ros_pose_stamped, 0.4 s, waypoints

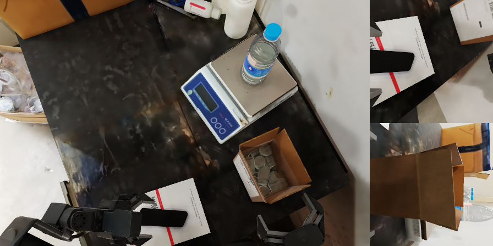R 290 -225 92, 92 28 -26, 29 -96 0, 107. L 282 76 62, -11 -63 -77, -99 17 1, 70. Camera 311 -36 866, 23 0 -97, -12 -99 -3
right_pose: {position: {x: 0.2902, y: -0.2248, z: 0.0922}, orientation: {x: -0.785, y: -0.116, z: -0.601, w: 0.090}}
right_gripper: {position: 0.1066}
left_pose: {position: {x: 0.2821, y: 0.0759, z: 0.0620}, orientation: {x: 0.606, y: -0.718, z: 0.218, w: 0.263}}
left_gripper: {position: 0.0701}

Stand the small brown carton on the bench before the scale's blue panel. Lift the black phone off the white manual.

right_pose: {position: {x: 0.3249, y: -0.2159, z: 0.0908}, orientation: {x: -0.785, y: -0.114, z: -0.602, w: 0.089}}
right_gripper: {position: 0.0983}
left_pose: {position: {x: 0.2813, y: 0.0639, z: 0.0343}, orientation: {x: 0.606, y: -0.718, z: 0.218, w: 0.262}}
left_gripper: {position: 0.0623}
